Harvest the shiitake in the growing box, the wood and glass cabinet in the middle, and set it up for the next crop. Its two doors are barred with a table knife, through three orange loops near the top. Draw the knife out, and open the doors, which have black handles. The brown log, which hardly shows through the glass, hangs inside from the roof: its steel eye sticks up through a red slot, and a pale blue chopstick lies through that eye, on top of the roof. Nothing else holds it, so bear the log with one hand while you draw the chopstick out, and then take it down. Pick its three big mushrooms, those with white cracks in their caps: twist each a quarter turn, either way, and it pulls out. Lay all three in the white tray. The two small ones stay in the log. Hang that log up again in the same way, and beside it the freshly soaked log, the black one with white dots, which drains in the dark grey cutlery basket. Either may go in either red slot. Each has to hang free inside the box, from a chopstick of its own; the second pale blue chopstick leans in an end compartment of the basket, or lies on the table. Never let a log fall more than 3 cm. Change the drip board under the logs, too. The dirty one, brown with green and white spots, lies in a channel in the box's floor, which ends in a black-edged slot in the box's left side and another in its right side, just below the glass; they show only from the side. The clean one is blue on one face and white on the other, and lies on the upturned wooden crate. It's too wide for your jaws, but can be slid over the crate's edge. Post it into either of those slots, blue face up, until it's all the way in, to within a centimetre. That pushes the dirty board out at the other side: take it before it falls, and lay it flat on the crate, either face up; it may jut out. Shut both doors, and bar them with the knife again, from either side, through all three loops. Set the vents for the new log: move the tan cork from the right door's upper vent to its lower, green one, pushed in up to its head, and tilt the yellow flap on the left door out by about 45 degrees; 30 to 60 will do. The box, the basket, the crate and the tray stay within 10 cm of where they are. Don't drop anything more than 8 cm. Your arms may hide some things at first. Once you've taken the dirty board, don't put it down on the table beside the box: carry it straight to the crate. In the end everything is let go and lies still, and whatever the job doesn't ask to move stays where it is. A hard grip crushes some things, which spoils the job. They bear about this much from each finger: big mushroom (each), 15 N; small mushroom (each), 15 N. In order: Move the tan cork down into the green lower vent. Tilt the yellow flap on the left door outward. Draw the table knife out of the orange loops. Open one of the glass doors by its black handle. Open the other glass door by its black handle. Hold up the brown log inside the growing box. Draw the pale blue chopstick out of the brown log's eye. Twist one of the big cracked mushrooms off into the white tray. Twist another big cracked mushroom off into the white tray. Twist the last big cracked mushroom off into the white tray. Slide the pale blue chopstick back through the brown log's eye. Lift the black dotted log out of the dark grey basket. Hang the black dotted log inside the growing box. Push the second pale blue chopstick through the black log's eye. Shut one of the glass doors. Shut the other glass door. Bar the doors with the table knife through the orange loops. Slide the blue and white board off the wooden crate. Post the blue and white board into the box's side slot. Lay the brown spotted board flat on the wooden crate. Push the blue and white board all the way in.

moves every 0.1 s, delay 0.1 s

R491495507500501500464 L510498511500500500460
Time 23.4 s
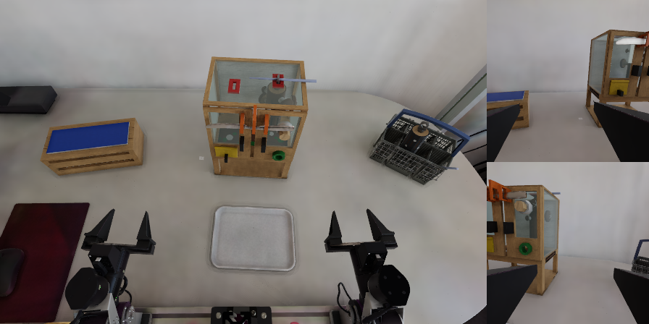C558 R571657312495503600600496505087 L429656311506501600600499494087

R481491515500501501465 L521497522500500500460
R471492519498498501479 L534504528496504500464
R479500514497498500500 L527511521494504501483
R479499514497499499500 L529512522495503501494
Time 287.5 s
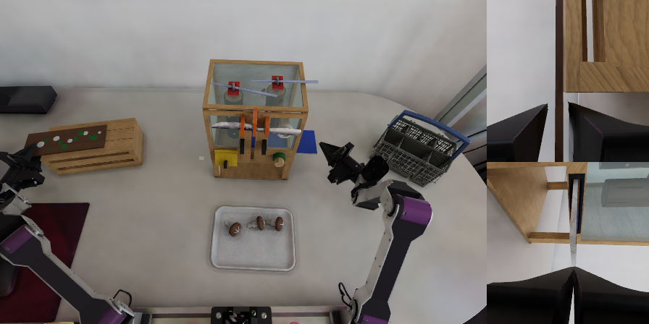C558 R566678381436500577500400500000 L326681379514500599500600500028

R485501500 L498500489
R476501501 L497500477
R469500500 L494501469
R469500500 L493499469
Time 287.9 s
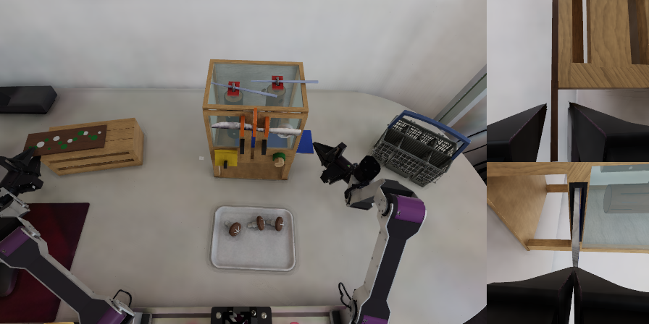C558 R559679382436500577500400500000 L325683373514500599500600500029

R482499500 L496498482
R484498500 L497498484
R484498500 L499498483
R482498500 L498499483
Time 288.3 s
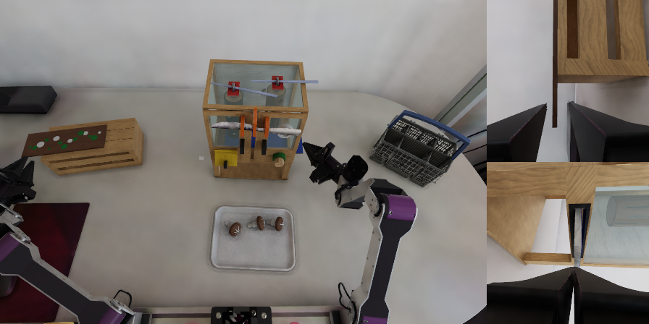C558 R551679382436500577501400501000 L324682365514500599500600500029

R488499499 L497499488
R491499500 L500498496
R492499500 L502498500
R490499500 L502498501
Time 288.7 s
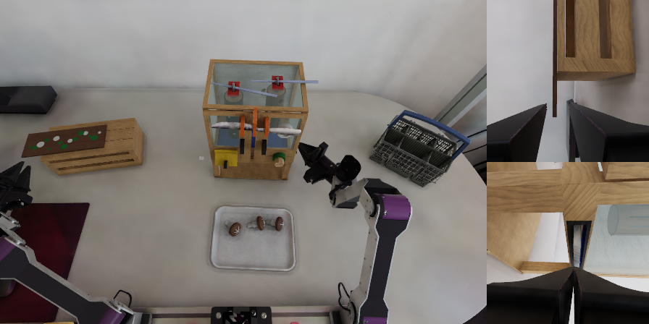C558 R546679382436500577501400501000 L323682361513500599500600500029

R491499500 L502499501
R492498500 L502499501
R492499500 L502499501
R493498500 L502499501
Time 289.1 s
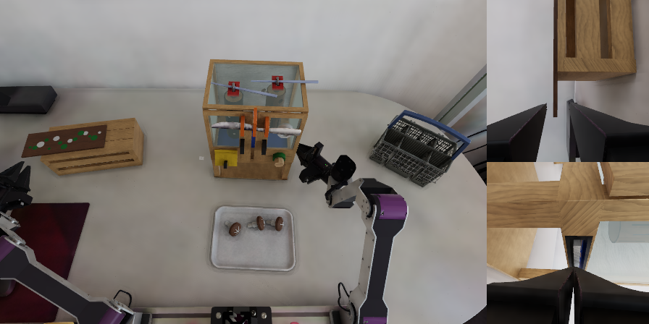C558 R543679382436500577501400501000 L323682361513500599500600500029

R495499500 L502499501
R498499500 L501499501
hold
hold
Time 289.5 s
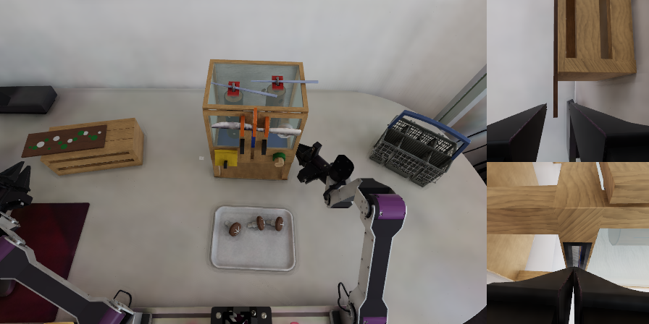C558 R542679382436500577501400500000 L323682361513500599500600500029

hold
hold
R498499499
hold
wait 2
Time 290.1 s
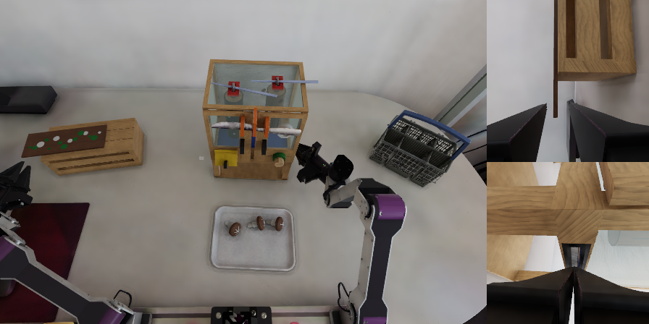C558 R542679382437500577500400500000 L323682361513500599500600500029

hold
R512500491499499500530
R525500483499499500530
R525501482499500500520
R527496483
R525492482
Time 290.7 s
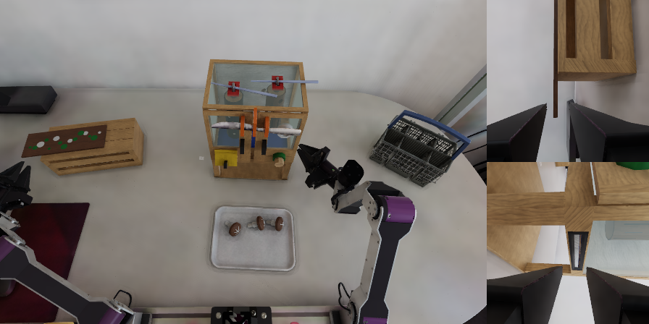C558 R548679376436501577500400501028 L323682361513500599500600500029

R524490484
R517493491
R519486487
R526479479
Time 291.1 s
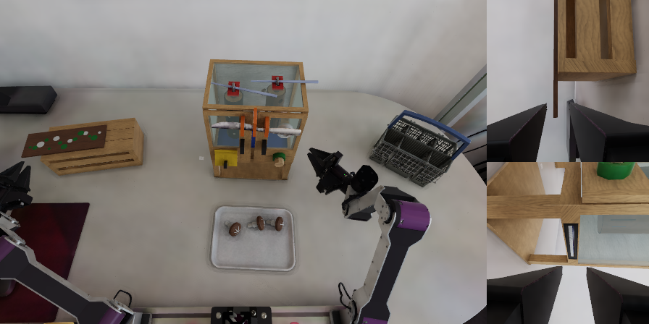C558 R555676371436501577500400501028 L323682361513500599500600500029

R522482485
R511491495
hold
hold
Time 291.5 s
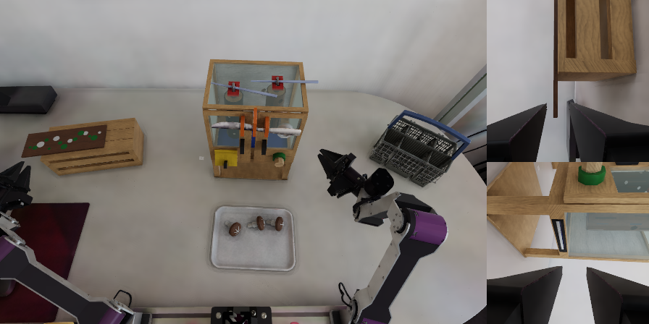C558 R562671367437500577499400499028 L323682361513500599500600500029

hold
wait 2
R489497491500500500471
R477494482500500499471
R471490477500500499485
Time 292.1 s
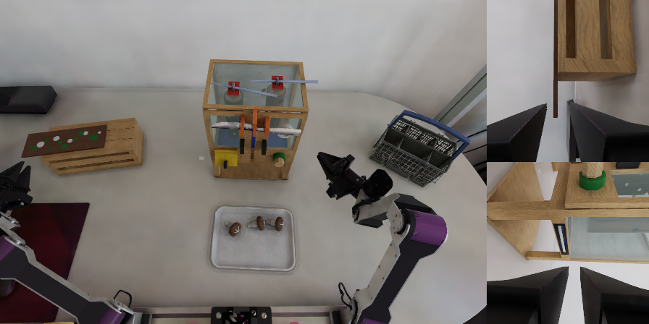C558 R559671364436501577500400501007 L323682361513500599500600500029

R471488477
R472488476500501499500
R471489476
R471489477
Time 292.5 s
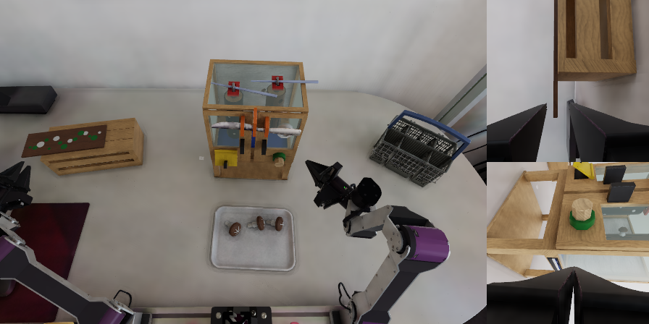C558 R548668355437502577500400502000 L323682361513500599500600500029

R470490477500501499500
R470491477
R467493480501500498500
R466497485
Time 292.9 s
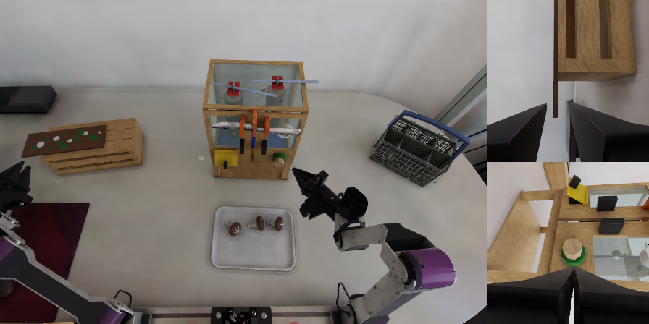C558 R536665347438503578499400503000 L323682361513500599500600500029

R465499487500501499500
R465503492499501499500
R463506496
R464508499499500498500
